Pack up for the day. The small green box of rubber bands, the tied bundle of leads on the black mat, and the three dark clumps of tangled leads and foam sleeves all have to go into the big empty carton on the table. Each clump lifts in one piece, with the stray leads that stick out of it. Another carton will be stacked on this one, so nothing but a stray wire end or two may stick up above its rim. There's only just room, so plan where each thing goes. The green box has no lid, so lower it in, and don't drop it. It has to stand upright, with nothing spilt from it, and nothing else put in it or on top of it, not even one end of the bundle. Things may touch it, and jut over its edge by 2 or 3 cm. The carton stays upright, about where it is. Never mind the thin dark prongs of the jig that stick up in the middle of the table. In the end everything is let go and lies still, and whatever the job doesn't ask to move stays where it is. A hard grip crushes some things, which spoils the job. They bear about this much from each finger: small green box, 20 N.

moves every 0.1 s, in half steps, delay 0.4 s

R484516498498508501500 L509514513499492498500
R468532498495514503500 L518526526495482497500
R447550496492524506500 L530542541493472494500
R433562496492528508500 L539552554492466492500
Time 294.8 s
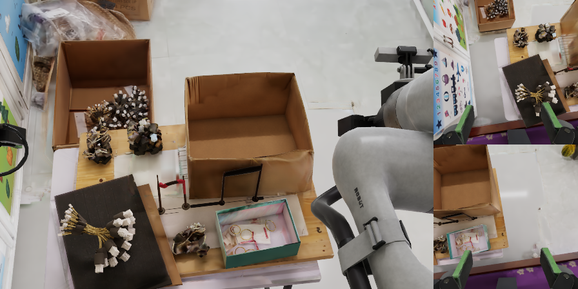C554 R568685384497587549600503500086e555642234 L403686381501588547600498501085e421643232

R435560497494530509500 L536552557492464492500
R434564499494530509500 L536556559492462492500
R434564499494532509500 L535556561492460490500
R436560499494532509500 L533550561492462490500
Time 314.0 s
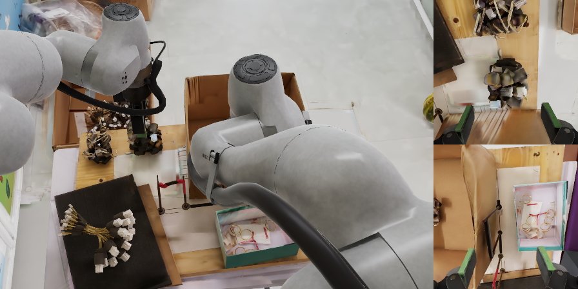C554 R520736397506599510514509401078e540617288 L454757446500600500494500600085e414636348

R509546420492494500463
R507558427491494502472
R503562441493494502481
R500568454495494503490
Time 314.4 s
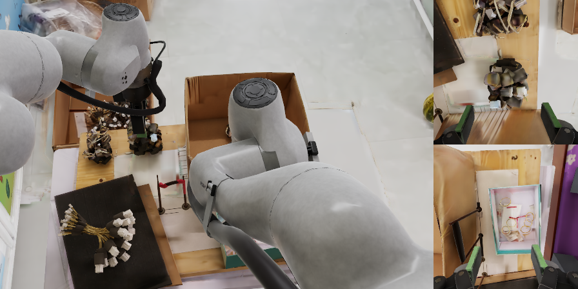C554 R522739384509599508516506401061e539618277 L454757446500600500494500600085e414636348

R495566465497494503500
R491564473497494503500
R488558476495496505500
R484548481495498505500
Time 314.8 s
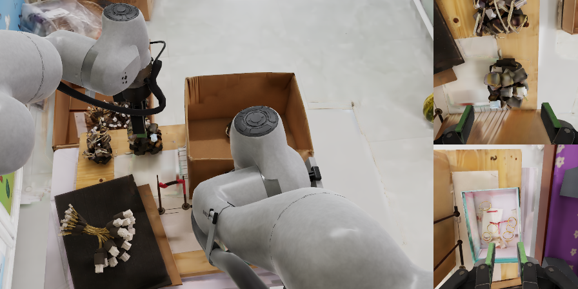C554 R525747374511599504517502401028e539619273 L454757446500600500494500600085e414636348

R485540486495500505500
R486534490
R488532493
R489530493
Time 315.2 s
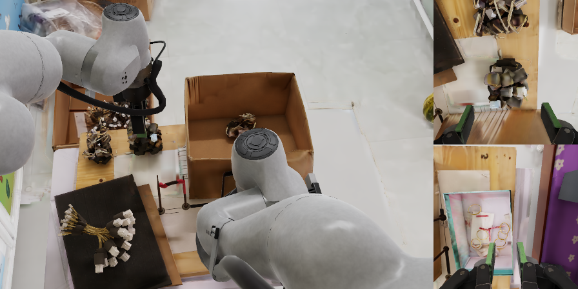C554 R526755370512599504519502402028e539618276 L454757446500600500494500600085e414636348

R491528494
R493528494
R495524495
R495518497
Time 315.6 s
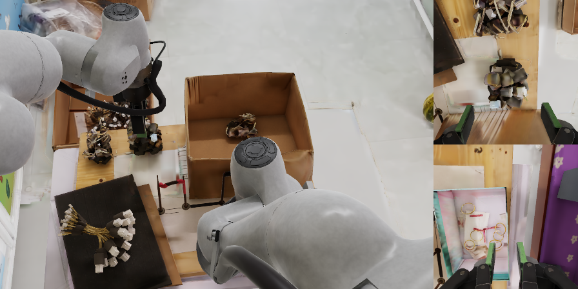C554 R525759368511599503520501402028e539618280 L454757446500600500494500600085e414636348

R494512498
R493508502
R493506502
R493506502
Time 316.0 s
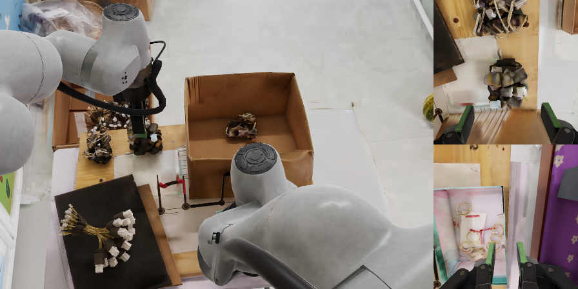C554 R525761367511599503520501402028e539617283 L454757446500600500494500600085e414636348

R493504502
R493502502
R493500502
R495498503
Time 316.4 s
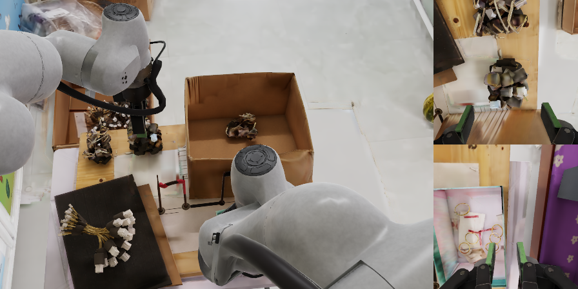C554 R525762367511599503520501402028e539617284 L454757446500600500494500600085e414636348

R498498501
hold
hold
hold
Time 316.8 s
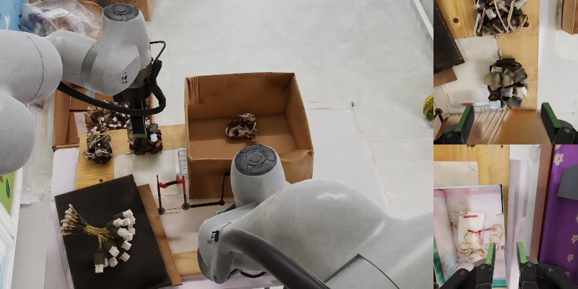C554 R524763367510599502519500402028e539617285 L454757446500600500494500600085e414636348

R502516501
R504532501
R504534501
R506540502
R506538500
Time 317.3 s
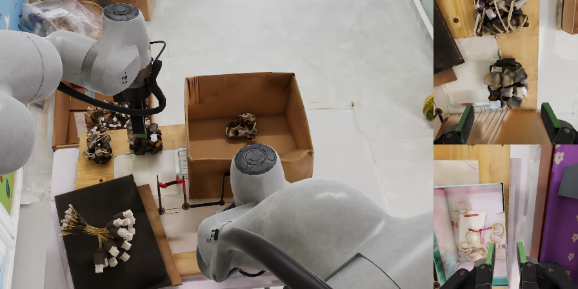C554 R524763367510599502519500402028e539617286 L454757446500600500494500600085e414636348

R506536502
R502532499
R502526499
R501522498
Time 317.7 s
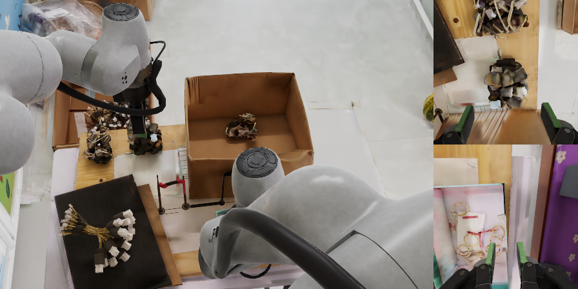C554 R524767367509600502519500402028e539616291 L454757446500600500494500600085e414636348

R502522501
R502522501
R500520500
R498514499
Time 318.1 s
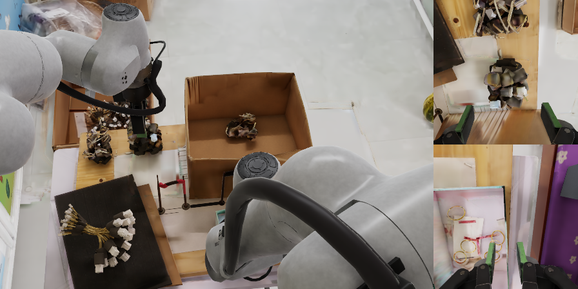C554 R525771368509600502519500402028e540616299 L454757446500600500494500600085e414636348

R496510499
R498504499
hold
R500502500501498498474
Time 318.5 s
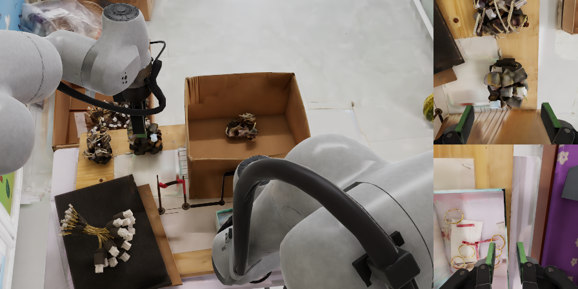C554 R525773368510600502519500402028e541616303 L454757446500600500494500600085e414636348

R500500500501498496474
R500500500501500498477
R501500498501500498486
hold
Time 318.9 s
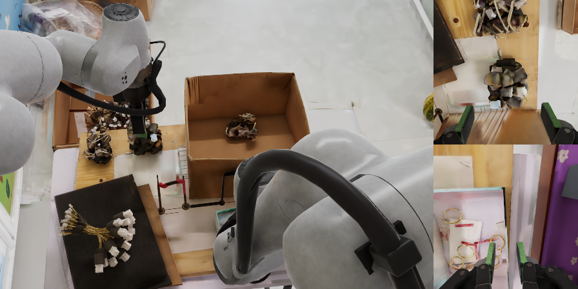C554 R525774368509600501519499402027e542617305 L454757446500600500494500600085e414636348

hold
hold
hold
hold
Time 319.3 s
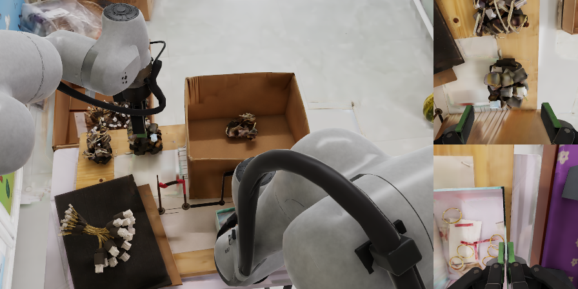C554 R525774368510599502519500402002e542617305 L454757446500600500494500600085e414636348

hold
R501488498
R501476498
R502460499
R506444502
R507438504
R507436506
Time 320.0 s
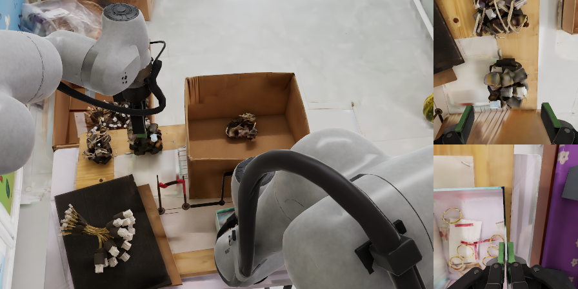C554 R524774368510599502519500402002e541616304 L454757446500600500494500600085e414636348

R505450503
R503464503
R502476501
R502486499
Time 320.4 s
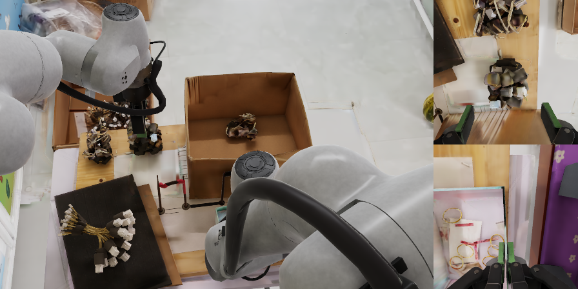C554 R524769367510599501518499402002e540616297 L454757446500600500494500600085e414636348

R501488496
R501490496
R501490496
R501492498
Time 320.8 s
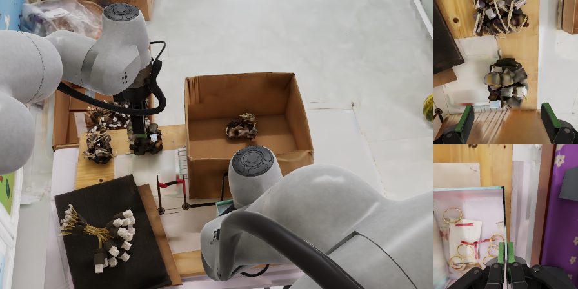C554 R525765368512599503518500402002e539616290 L454757446500600500494500600085e414636348

R501496498
hold
hold
R502502499
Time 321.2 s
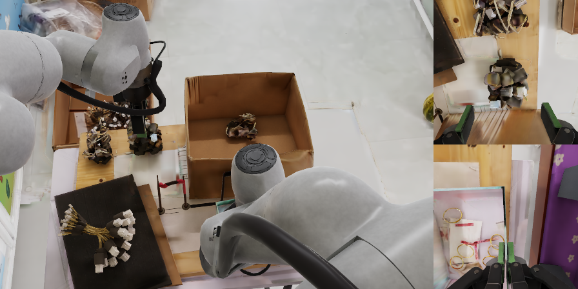C554 R525764368511599502519499402002e539617289 L454757446500600500494500600085e414636348

R502502499
hold
hold
hold
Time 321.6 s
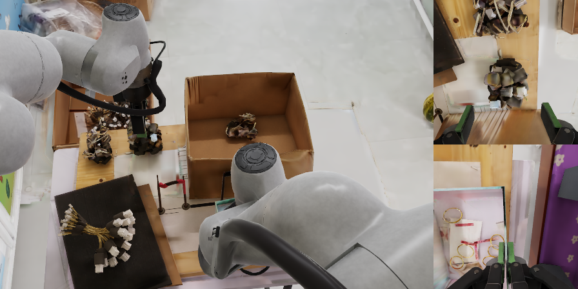C554 R525764368511599502520500402002e539617287 L454757446500600500494500600085e414636348

hold
R501482502500496500498
R503464503500492500498
R505430503502486501498
R507400506502482501498
R508374508504478499498
R510358509504474499498
R511352507504472499498
R514352508504472499498
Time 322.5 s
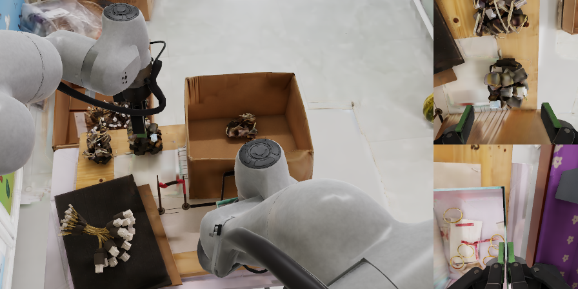C554 R526760367510600501524498403002e540618281 L454757446500600500494500600085e414636348

R518376517505464497498
R522400527503458497498e507520458
R525438540502452494498e506498502
R524466548500448494498
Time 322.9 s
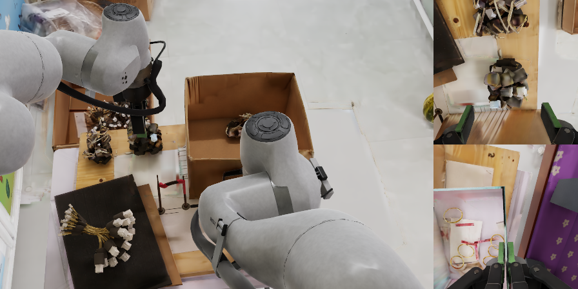C554 R526741368508600502536499407002e543622264 L454757446500600500494500600085e414636348

R524486556498448493498
R523498562498446493498
R518504571500446494498
R513506576500446494498
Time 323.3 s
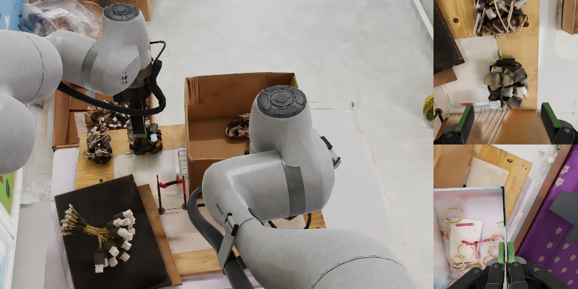C554 R527727371505600507555503417002e545626254 L454757446500600500494500600085e414636348

R508508579499446496498
R505506580499444496498
R505508582499444496498
R504508584499444496498
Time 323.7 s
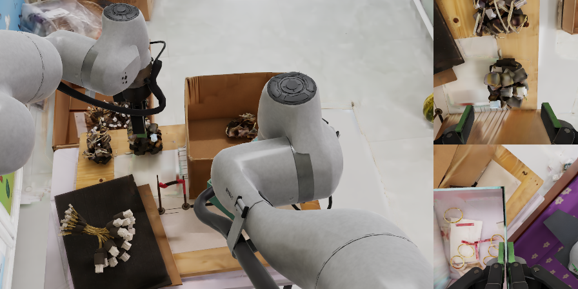C554 R530725377504600508576502435002e547624259 L454757446500600500494500600085e414636348

R502508585500444494498
R500510587502446494498
R497510588502446494498
R497512588501444496498
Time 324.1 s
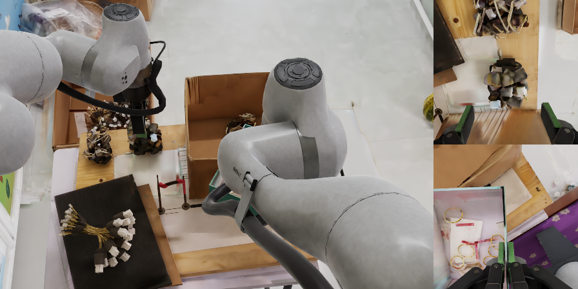C554 R530725385501600509591503458002e549620268 L454757446500600500494500600085e414636348

R497512588501444496498
R495512590501444496498
R492512591502444494498
R490514591502444494498
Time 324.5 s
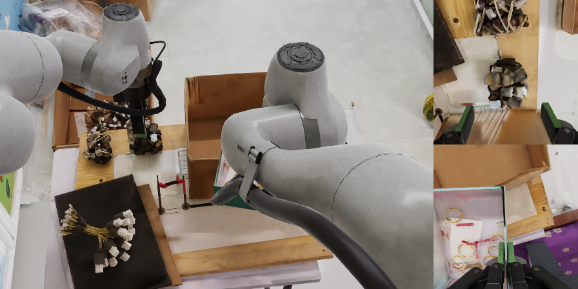C554 R529725394499600510599503485002e550617277 L454757446500600500494500600085e414636348

R488514590502444494498
R488516590502446494498
R488516590502446494498
R486518590502446494498
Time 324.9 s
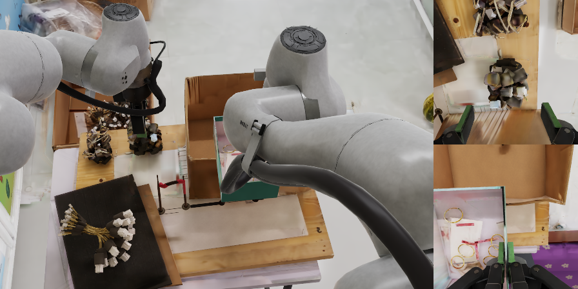C554 R528724402495599509599504513002e552615287 L454757446500600500494500600085e414636348

R484518589502444494498
R481518586502444494498
R480518584500444494498
R476518581499446496498
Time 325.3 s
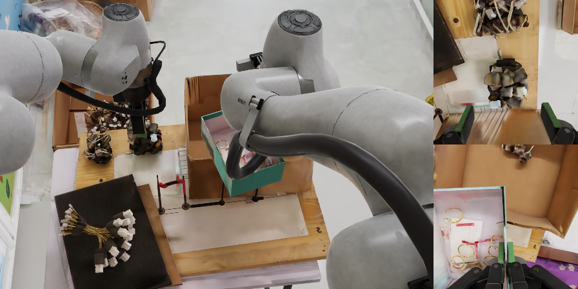C554 R525724411493599509592503540002e552615297 L454757446500600500494500600085e414636348

R477518579497446495498
R475520576497446495498
R474520576497446495498
R470522573497446497498
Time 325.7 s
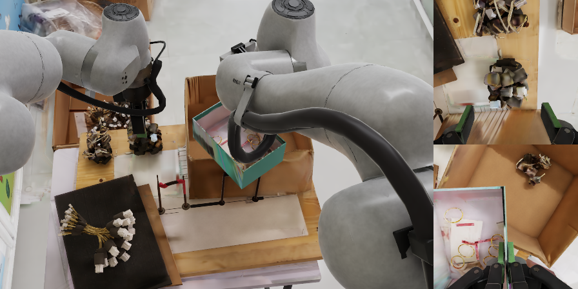C554 R521725421491599508577502564002e551616307 L454757446500600500494500600085e414636348

R465522576497446497498
R463522575499448498498
R471522563499462498498
R472522557499460498498
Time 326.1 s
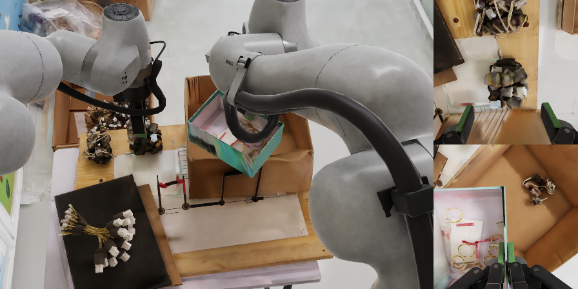C554 R517725428489599506556501583002e550618316 L454757446500600500494500600085e414636348

R476522550497460495498
R482520543499466496498
R485520541499470496498
R490520539499474496498
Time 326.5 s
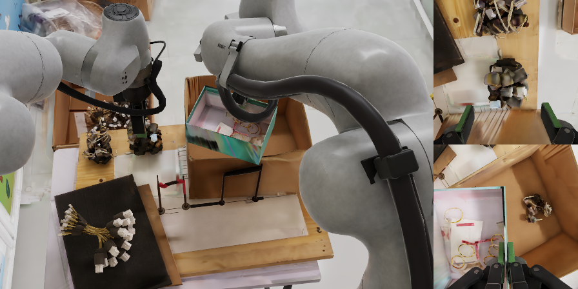C554 R512726436488599503534501594002e549620324 L454757446500600500494500600085e414636348

R492520537499476496498
R493520535500476494498
R498520531500484494498
R498520531500484494498
